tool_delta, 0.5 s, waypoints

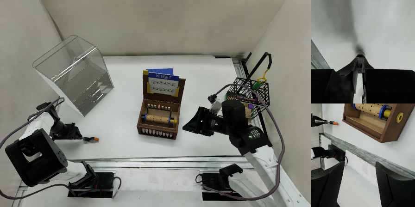R 135 662 264, -68 58 46, 69 71 13, 56. L -399 829 280, -1 100 2, -1 -2 100, 8. Camera 882, -1 87 50, 100 1 0

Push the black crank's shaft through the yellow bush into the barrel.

R500500500500500500501 L451485442494495507492
